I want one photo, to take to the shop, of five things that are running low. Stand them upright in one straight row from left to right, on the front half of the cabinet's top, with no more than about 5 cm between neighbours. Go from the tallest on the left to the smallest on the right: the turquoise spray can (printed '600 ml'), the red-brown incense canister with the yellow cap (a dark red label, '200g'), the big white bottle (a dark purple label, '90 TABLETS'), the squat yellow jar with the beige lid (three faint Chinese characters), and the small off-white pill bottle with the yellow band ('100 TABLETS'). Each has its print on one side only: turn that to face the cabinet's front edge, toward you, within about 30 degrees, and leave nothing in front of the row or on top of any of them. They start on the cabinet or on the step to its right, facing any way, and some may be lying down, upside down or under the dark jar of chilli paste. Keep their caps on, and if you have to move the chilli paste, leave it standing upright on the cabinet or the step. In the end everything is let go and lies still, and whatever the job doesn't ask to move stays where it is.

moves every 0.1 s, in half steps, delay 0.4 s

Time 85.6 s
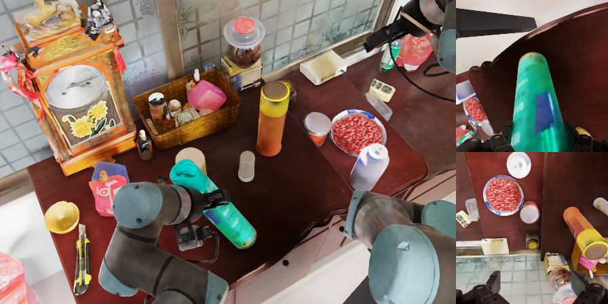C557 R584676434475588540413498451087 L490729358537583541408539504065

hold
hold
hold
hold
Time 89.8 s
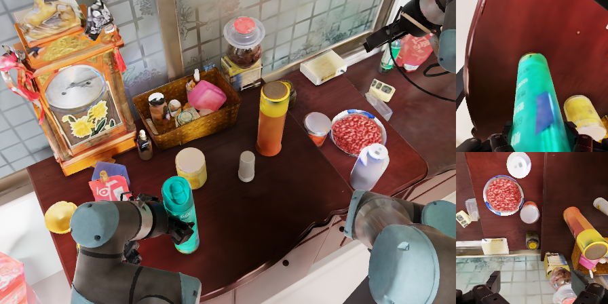C557 R584676434475588540413498451087 L472735353537583543427497568065

L500508500
L500508500
L498508499
L498508499
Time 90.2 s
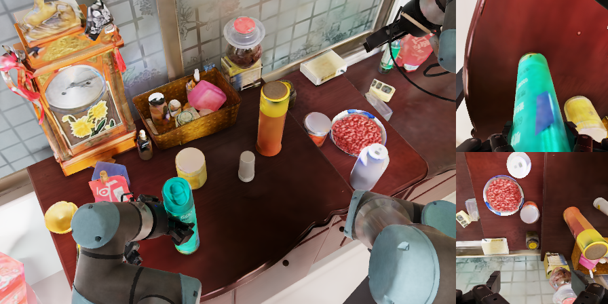C557 R584676434475588540413498451087 L472736353537583543427497568065

L498508499
L500508500
L500508500
L500508500
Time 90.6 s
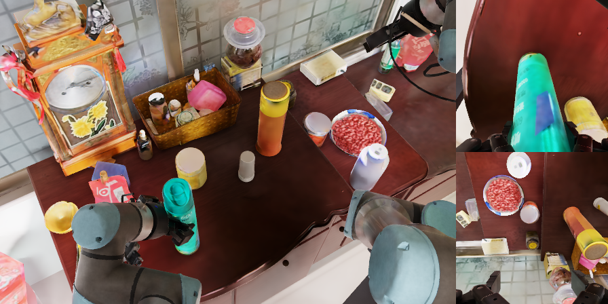C557 R584676434475588540413498451087 L472737353537583543427498568065

L500508500
L500508500
L500508500
L500508500
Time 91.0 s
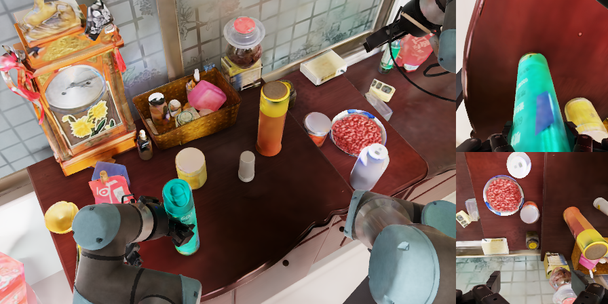C557 R584676434475588540413498451087 L472738353537583543427497568065

L500508500
L500510500
L498508499
L498510499
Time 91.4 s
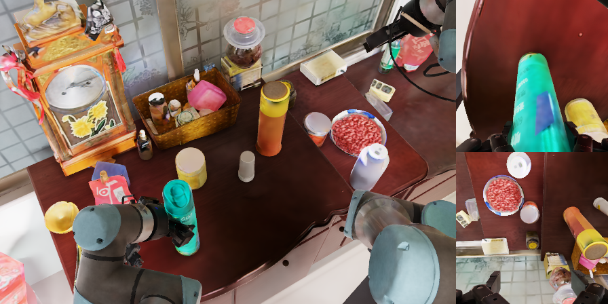C557 R584676434475588540413498451087 L472739353537583543427497568065

L498512499
L500500500
L500500500500500500490
L499498497
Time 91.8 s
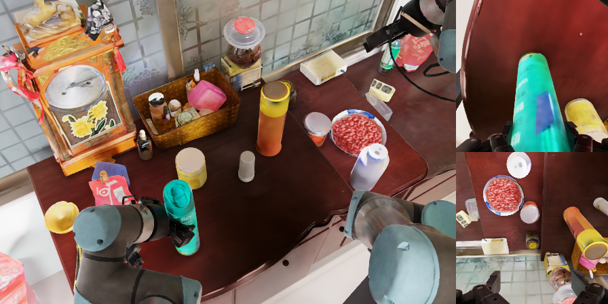C557 R584676434475588540413498451087 L472739353537582543427497568065

L501496498
L500494500
L500494500
L500496500
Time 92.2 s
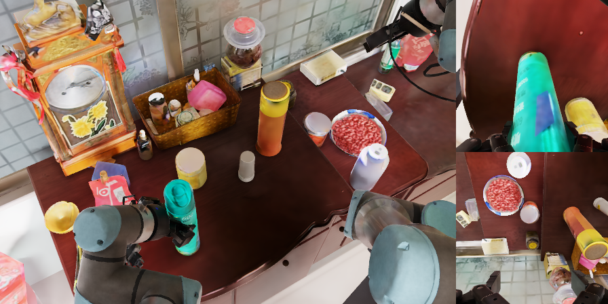C557 R584676434475588540413498451087 L472739353537582543427497568065

L499496502
hold
hold
L500498500500500500523
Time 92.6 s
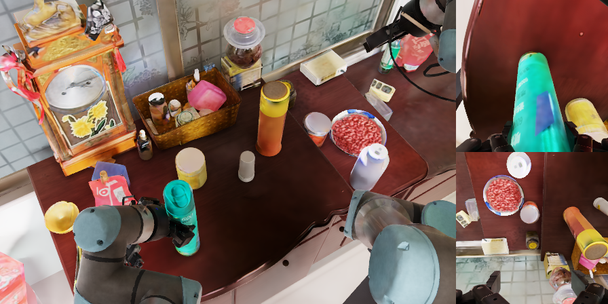C557 R584676434475588540413498451087 L472739353537582543427497568065

L500500500500500500523
L500500500500500500523
L500500500500500500523
L497496496500500500521
L495494493
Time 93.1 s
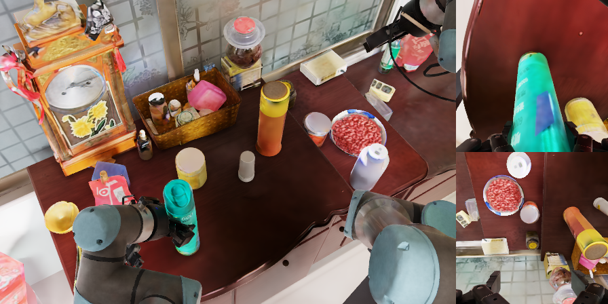C557 R584676434475588540413498451087 L472738353537582543427497568065

L490486489
L486480482
L475466473
L469456463
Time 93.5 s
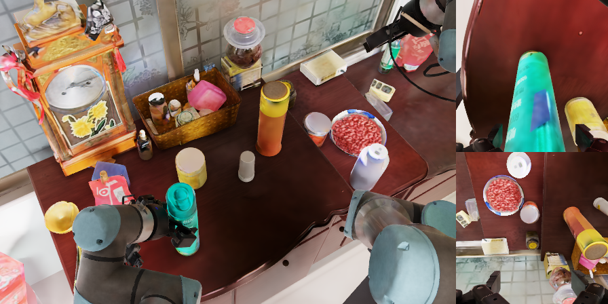C557 R584676434475588540413498451087 L472738353537582543427497568088

L457438450
L447426439
L448424437
L449426440
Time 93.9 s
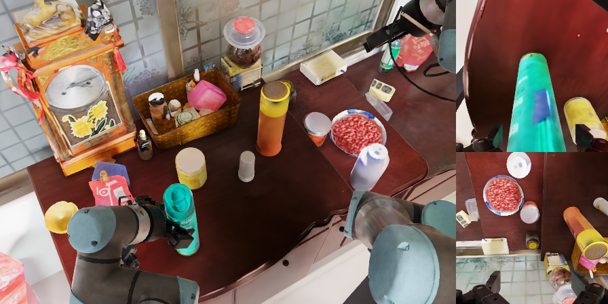C557 R584676434475588540413498451087 L470735350537582543427497568088

L465446454
L475464468
L486482482
L494492490
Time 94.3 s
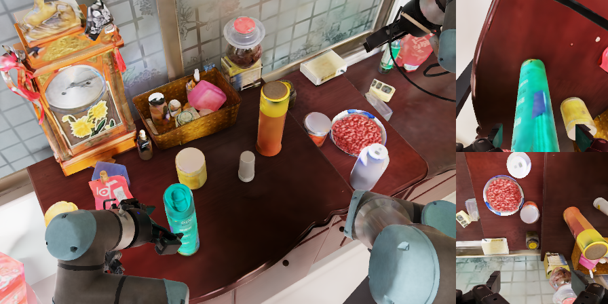C557 R584676434475588540413498451087 L464726344537582543427497568088

L497498496
hold
hold
hold
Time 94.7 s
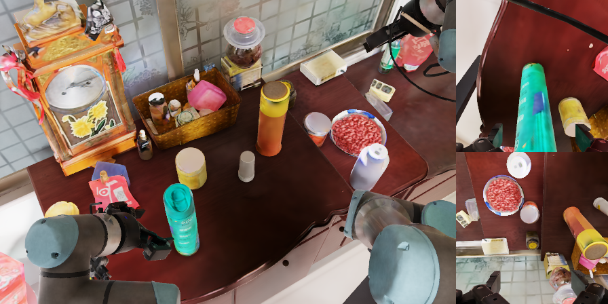C557 R584676434475588540413498451087 L461722340537582543427497568088

L495496502500496500500
L479486507496486500500
L455468514493470501500
L425446522488452503500
L397424524485434504500
L370402521483416503500
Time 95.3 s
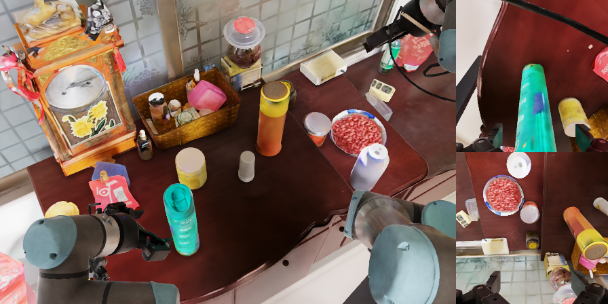C557 R584676434475588540413498451087 L460722340537582543426497568088

L349382514483402503500
L334366499484392501500
L324352484486386502500
L322346467490384502500
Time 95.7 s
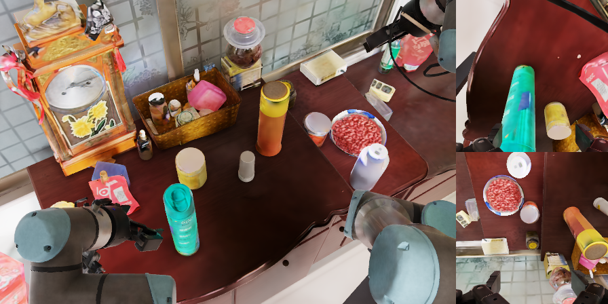C557 R584676434475588540413498451087 L451715343527585546414500551088

L328346452495386502500
L342352441498394504500
L361366437501404503500
L387386439503420504500
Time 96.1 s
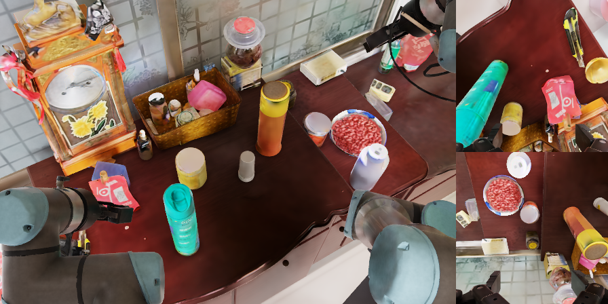C557 R584676434475588540413498451087 L432699343505588547400501509088

L417414451504442502500
L448444466502462501500
L469468481502478501500
L485484490500488500500
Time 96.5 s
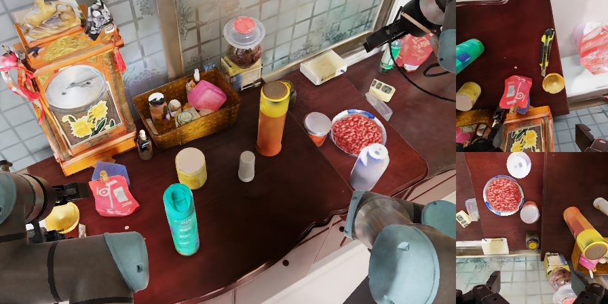C557 R584676434475588540413498451087 L413682336484589543406500466088

L491492496
L496498498
hold
hold
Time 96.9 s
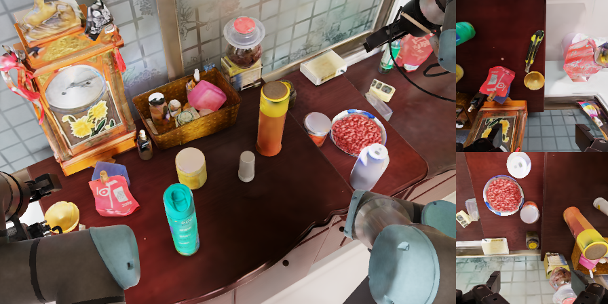C557 R584676434475588540413498451087 L407675332477588541412500452088

hold
hold
hold
R495504502499494497500
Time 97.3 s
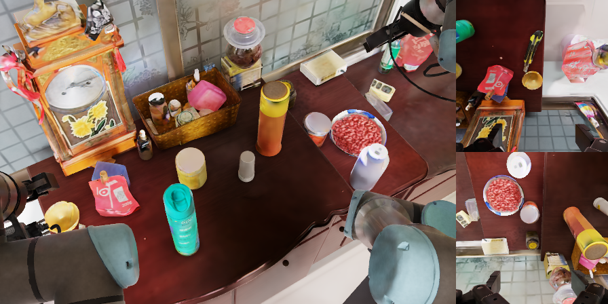C557 R584676434475588540413498451087 L407675332477588541413500451088

R479514507495478491500
R451532514491454482500
R418552523487426472500
R380576527483398461500
R346600525483372452500
R312622516481356447500
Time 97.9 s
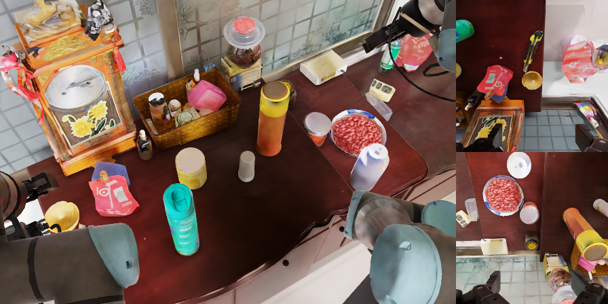C557 R582677435475589538415499447087 L407675332477588541413500451088

R290636503482346445500
R331610496487380458500
R329612482488382461500
R336608472489390463500
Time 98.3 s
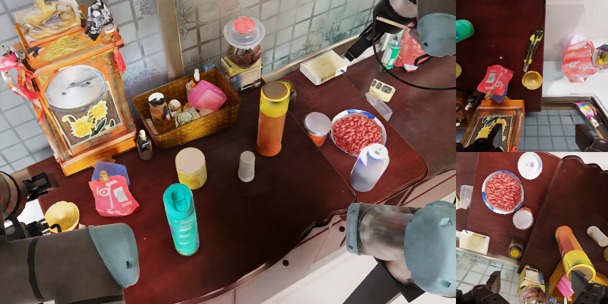C557 R568687438477595521446506416087 L407675332477588541413500451088

R346604465490398466500
R372586467493416472500
R412560475495442482500
R446536483496464489500
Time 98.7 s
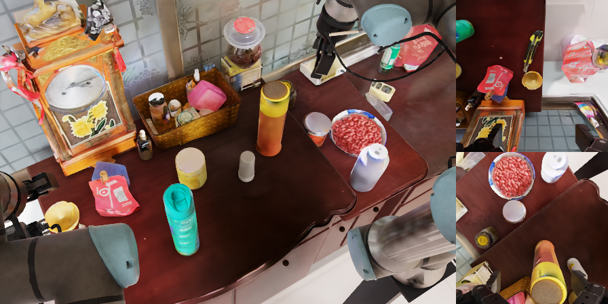C557 R546701437489599505498505400087 L407675332477588541413500451088

R471518491498482495500
R487508496499490497500
R494504499
hold
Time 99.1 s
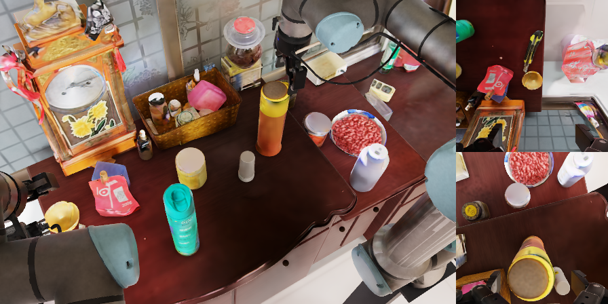C557 R532711433499600500530501405087 L407675332477588541413500451088

hold
hold
hold
hold
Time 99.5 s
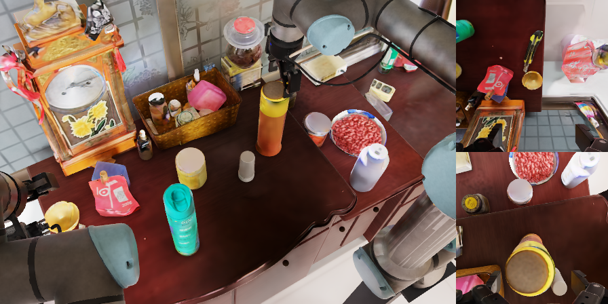C557 R531712432500600500534500406087 L407675332477588541413500451088

hold
R498508504
R495516506
R494526508
R491532509
R495538506
R496540505
R497542501
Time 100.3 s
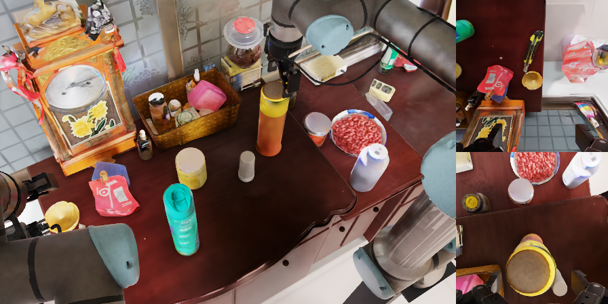C557 R530713433500600500535500406087 L407675332477588541413500451088

R497542501
R498542499
R498542499
R501538498
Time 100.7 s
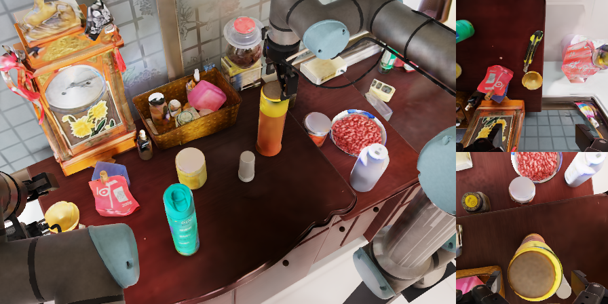C557 R530717434500600500535500406087 L407675332477588541413500451088

R501534498
R501528498
R500522500
R500514500
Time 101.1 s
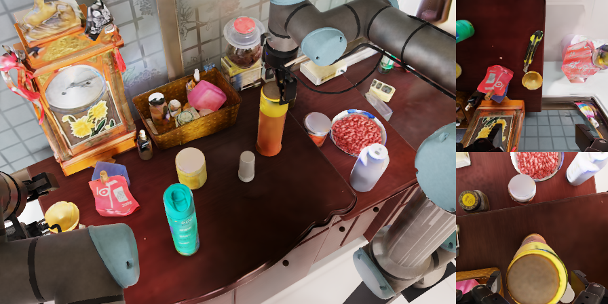C557 R529722434500600500535500406087 L407675332477588541413500451088

R500510500
R500504500500502500460
R501502498500502500460
R501502498500502500460
